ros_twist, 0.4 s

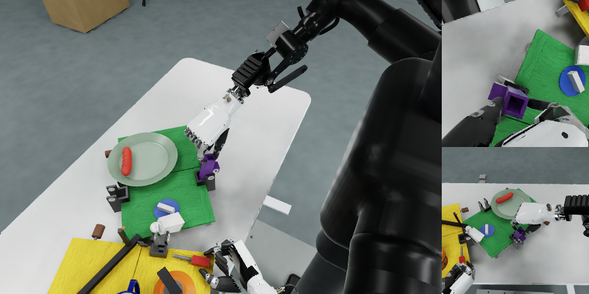R 374 18 94, -13 33 -93, 33 90 27, 26, tips -16 120 199, -18 164 215, -29 117 165, -49 121 160, -70 124 156. L 261 225 22, 88 28 -38, 30 -95 0, 31, tips 20 105 206, 21 166 209, 30 114 157, 51 119 153, 72 124 149. Camera 112 398 697, 33 -55 -77, -86 -51 0

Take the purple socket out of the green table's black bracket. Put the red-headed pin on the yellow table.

right_twist: {linear: {x: 0.000, y: 0.000, z: 0.000}, angular: {x: 0.00, y: 0.00, z: 0.00}}
right_gripper: {position: 0.000}
right_thumb: {thumb_x: 0.000, thumb_y: 0.000, thumb_z: 0.000}
right_index: {index_x: 0.000, index_y: 0.000, index_z: 0.000}
right_middle: {middle_x: 0.000, middle_y: 0.000, middle_z: 0.000}
right_ring: {ring_x: 0.000, ring_y: 0.000, ring_z: 0.000}
right_little: {little_x: 0.000, little_y: 0.000, little_z: 0.000}
left_twist: {linear: {x: -0.043, y: -0.031, z: 0.127}, angular: {x: 0.23, y: -0.18, z: -0.23}}
left_gripper: {position: 0.039}
left_thumb: {thumb_x: 0.000, thumb_y: 0.000, thumb_z: 0.000}
left_index: {index_x: 0.000, index_y: 0.000, index_z: 0.000}
left_middle: {middle_x: 0.000, middle_y: 0.000, middle_z: 0.000}
left_ring: {ring_x: 0.000, ring_y: 0.000, ring_z: 0.000}
left_little: {little_x: 0.000, little_y: 0.000, little_z: 0.000}
